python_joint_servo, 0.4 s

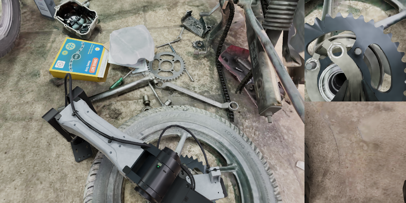R joints -13 77 98 -83 -7 -12, 277 -443 300, 47 1 -88, 1 -100 -1, 98. L joints -61 117 122 -76 -18 -43, 268 24 205, 42 -12 -90, -26 -97 1, 13. Camera 152 13 771, 22 46 -86, 91 -42 0
right.servo_j([-0.229, 1.349, 1.709, -1.455, -0.119, -0.209])
right.gripper.move(0.098)
left.servo_j([-1.067, 2.050, 2.130, -1.319, -0.308, -0.750])
left.gripper.move(0.013)

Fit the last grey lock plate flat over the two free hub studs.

left.servo_j([-1.092, 2.058, 2.137, -1.290, -0.328, -0.770])
left.gripper.move(0.008)
